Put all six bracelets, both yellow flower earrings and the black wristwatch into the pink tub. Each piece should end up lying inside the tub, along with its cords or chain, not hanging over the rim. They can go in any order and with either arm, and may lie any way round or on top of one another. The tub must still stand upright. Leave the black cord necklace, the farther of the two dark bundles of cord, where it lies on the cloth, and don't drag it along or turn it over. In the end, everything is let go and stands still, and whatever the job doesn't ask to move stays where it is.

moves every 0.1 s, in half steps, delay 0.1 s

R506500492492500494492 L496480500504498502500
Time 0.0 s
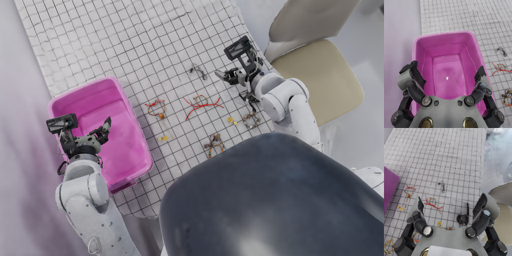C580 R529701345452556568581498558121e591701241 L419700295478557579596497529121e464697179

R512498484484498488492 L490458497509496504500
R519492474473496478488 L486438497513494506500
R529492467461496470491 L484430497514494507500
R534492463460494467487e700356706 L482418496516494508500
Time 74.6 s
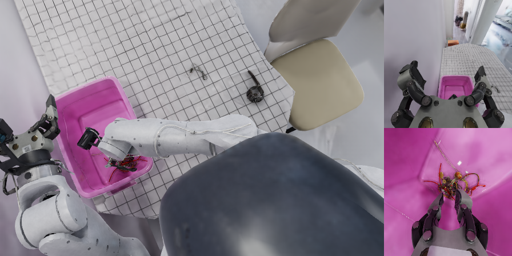C580 R432743274473596490538520590027e525663274 L407638291458513590591500542121e455696195

hold
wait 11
R501476503503500499500
R503452504
R504410511504502500500
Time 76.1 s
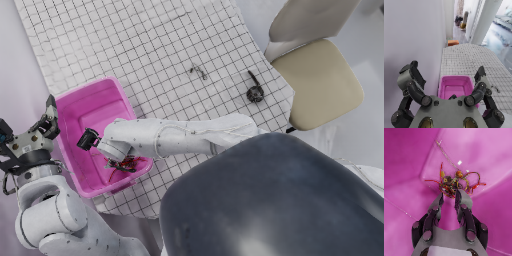C580 R432742273473596490539520590027e525663274 L407638291458513590591500542121e455696195

R509382518507504499500
R515364525508504502500
R525364530510506503500
R552384543508510502506
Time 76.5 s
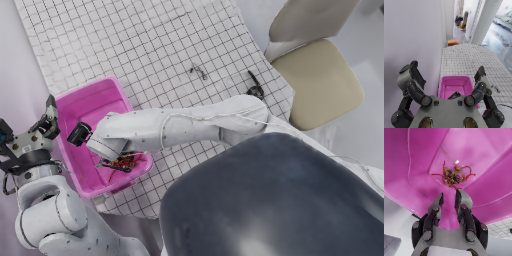C580 R435717275474596495542516589027e530655286 L407638291458513590591500542121e455696195

R573402551505512503506
R599450566504516502510
R616486572504518502507
R628518571501520498510
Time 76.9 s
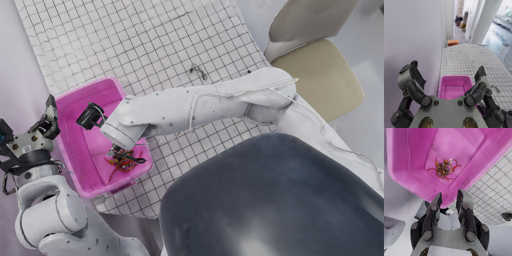C580 R450702285472596500550514585036e544649299 L407638291458513590591500542121e455696195

R628532566499520497507e625506545
R625540563499520497511e624504533
R628542566500520496508
R629542565500522496511
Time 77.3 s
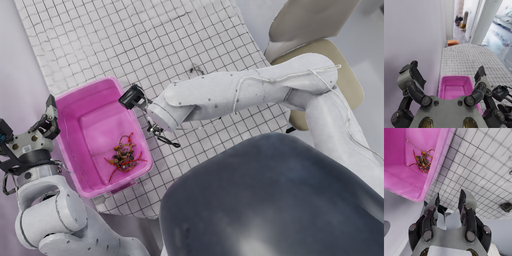C580 R472706295473596503560514579046e565650307 L407638291458513590591500542121e455696195

R628544562500522496507
R627544559500524496510
R628544558500526496507
R629544556500530496511
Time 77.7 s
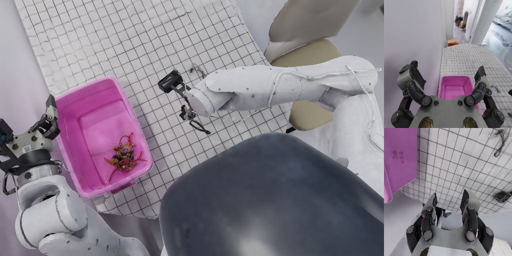C580 R499716309476597508573513568060e591653306 L407638291458513590591500542121e455696195

R629546556500532496508
R629548554500534496511
R630548552500534496507
R631548550500536496510e586508442
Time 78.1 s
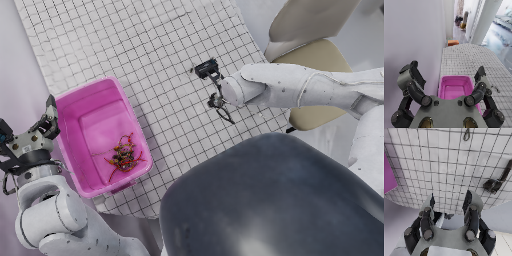C580 R520723319479597512584511553071e609654300 L407638291458513590591500542121e455696195

R631548550502540496507e578506440
R626554543501542498511
R624556542499542497508
R601556534499536497505
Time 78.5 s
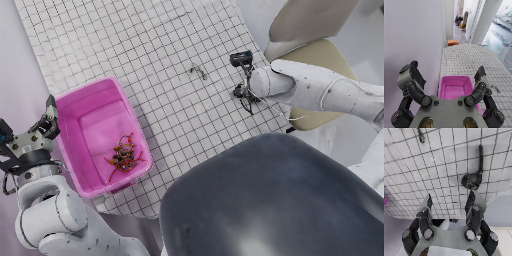C580 R547734330484597519596511525084e625655289 L407638291458513590591500542121e455696195

R577552524501530498500
R547540509498520499500
R530528506498512499500
R513514504
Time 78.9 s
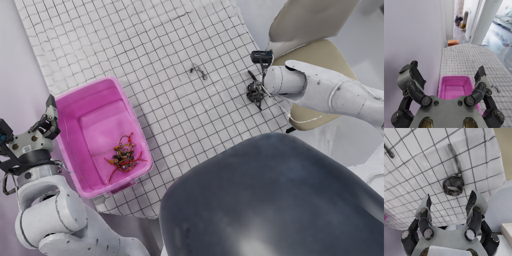C580 R559742334488597521599510508087e629655284 L407638291458513590591500542121e455696195

R506506501
hold
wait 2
R496502489491514509500
R491504478482526518500
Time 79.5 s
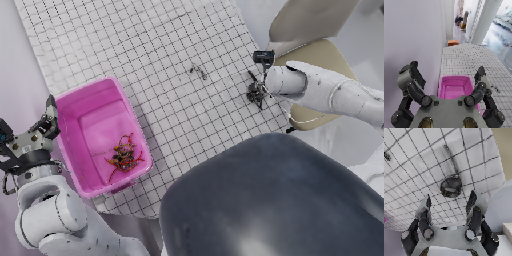C580 R560744334488597520599512503087e630656283 L407638291458513590591500542121e455696195

R500518487488518510500
R506530496
R501544498
R500554496
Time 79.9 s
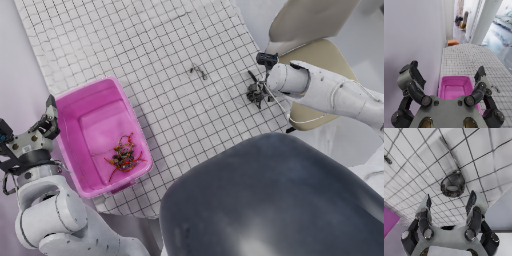C580 R560747333483597516598518493087e630657282 L407638291458513590591500542121e455696195

R501548494
R499538493
R499520497500500500460
R499508497500500500460
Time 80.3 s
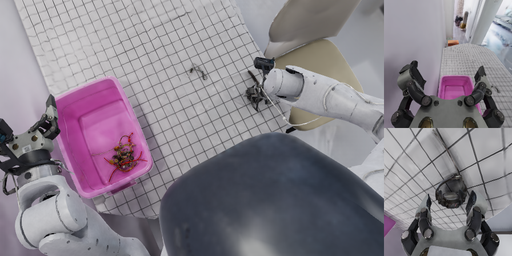C580 R560756332483597516598518493081e628662282 L407638291458513590591500542121e455696195

R500502500500498500460
R501500498500498500460
R499500497500500500460
R499500497500500500460
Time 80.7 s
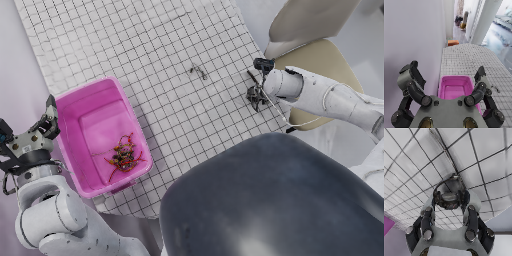C580 R560757332483597516598518493063e627662282 L407638291458513590591500542121e455696195

hold
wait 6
R498486499
R495472497500496500490
R471440495502486501490
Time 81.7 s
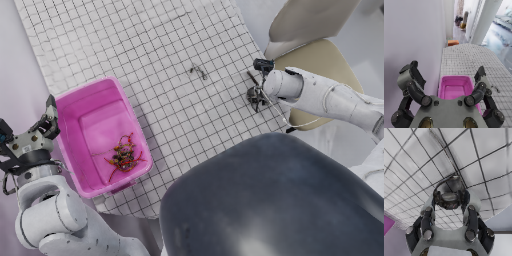C580 R559755331483597515598518494063e628661282 L407638291458513590591500542121e455696195

R453416491503476499490
R420408481504464502490
R401408474505456503490
R385416466505454503490
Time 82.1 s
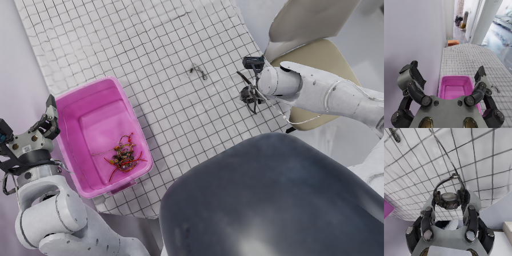C580 R549741326481598511598517513063e626657286 L407638291458513590591500542121e455696195

R378422463505454504490
R373430459505456504490
R373434459505458504490
R369438454504462506490e408514547
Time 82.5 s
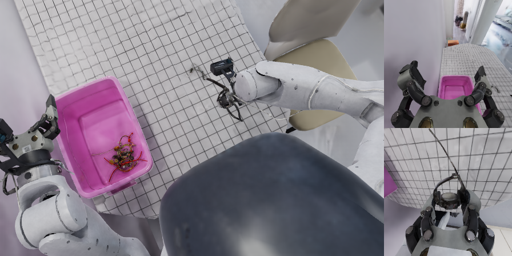C580 R526727318478597506589518543063e615658295 L407638291458513590591500542121e455696195

R369440454505464507490e399510542
R370442448504468506490
R371442449505468504490
R371444449505472503490
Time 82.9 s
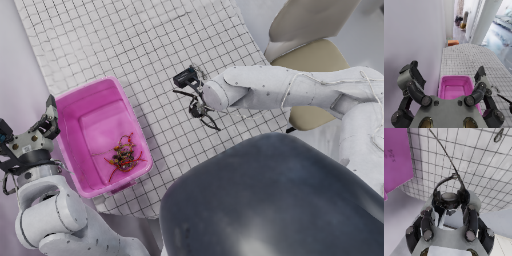C580 R502716307474597502575519563063e595658303 L407638291458513590591500542121e455696195

R372444447505474503490
R371448444505476503490
R372450442505478503490
R372458438504482502490
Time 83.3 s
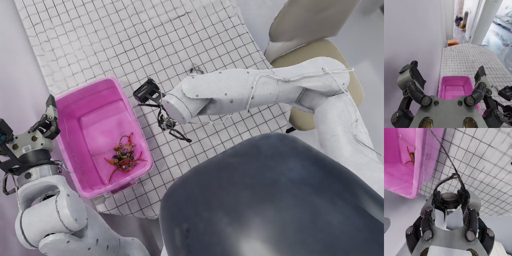C580 R477707296473596500563518576063e571654306 L407638291458513590591500542121e455696195

R371464435504486502490e366452475
R371478431503488499490e366454460
R371486435505490498490
R378518430501494498490
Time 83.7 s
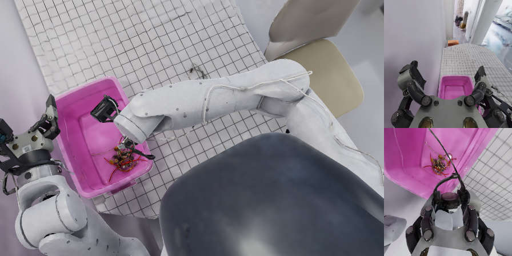C580 R452702284474596498556517581063e545648300 L407638291458513590591500542121e455696195

R386544427499498497490
R422588440496502494490
R451614454494504495490
R486628473492508494490
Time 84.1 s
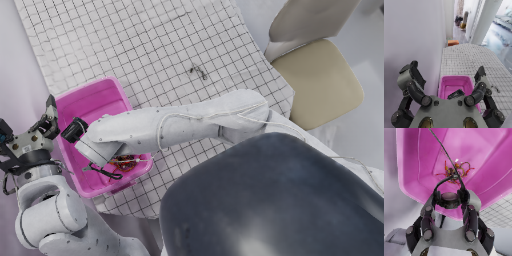C580 R433714272476597497555517582063e526650284 L407638291458513590591500542121e455696195

R504626482494510495490
R513602491495508496490
R517580493495506496490
R510548498497504496518
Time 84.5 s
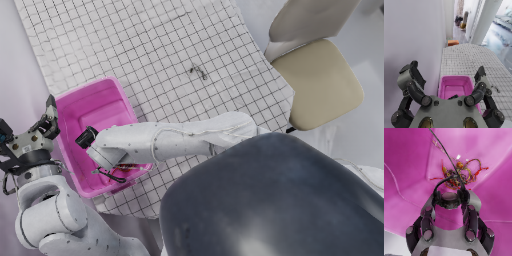C580 R434736270478597494560518578063e524660275 L407638291458513590591500542121e455696195

R507528499499502497518
R500510500500500500516
hold
hold
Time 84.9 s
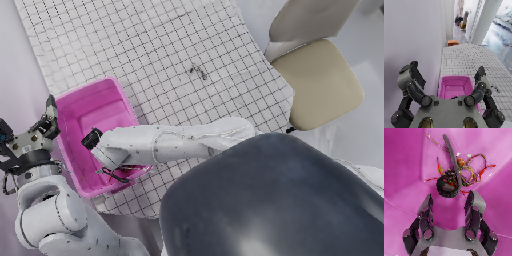C580 R435742269480598493561518577079e523662272 L407638291458513590591500542121e455696195

hold
hold
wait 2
R492474503505496503500
R485450504508490506500
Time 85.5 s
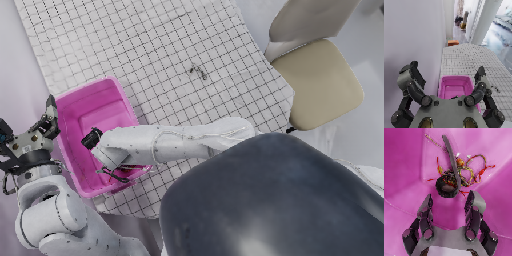C580 R435741269480598494561518577080e523662273 L407638291458513590591500542121e455696195

R480410508513482511500
R483388516519478511500
R499374526523478511500
R516374532524480510500
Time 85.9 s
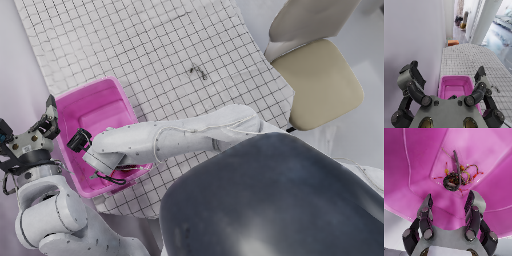C580 R431726270474597499551515585080e524656279 L407638291458513590591500542121e455696195

R548392548522484509500
R571410559519488507500e573458582
R597446570515496505500e594476581
R609470573512500503500
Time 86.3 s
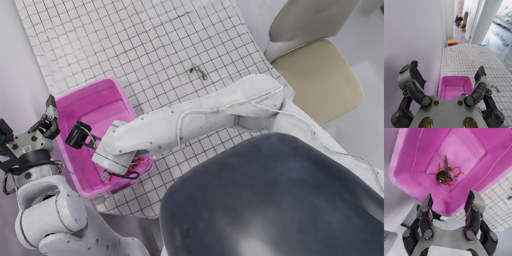C580 R442703278468594511540503592080e536646295 L407638291458513590591500542121e455696195

R619490571510502503500
R619494571510504503500
R620496569508504502500
R620496569507508503500
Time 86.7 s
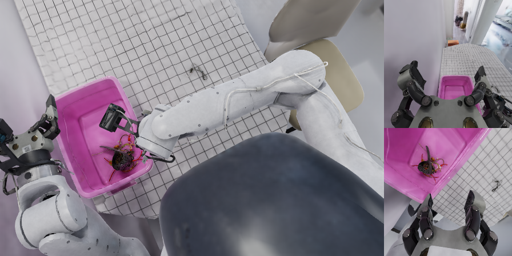C580 R464700291466592517540498592080e559644307 L407638291458513590591500542121e455696195

R619496567508516506500
R618496559508524506500
R602498543505530507522
R584498529505536509522
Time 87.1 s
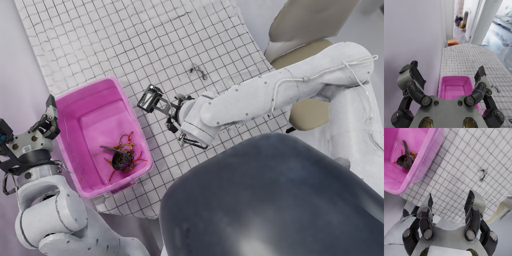C580 R486699303464589528551494586084e582645309 L407638291458513590591500542121e455696195

R555500511503528508533
R542510500495522511521e543596457
R523512493493510505512
R510506498
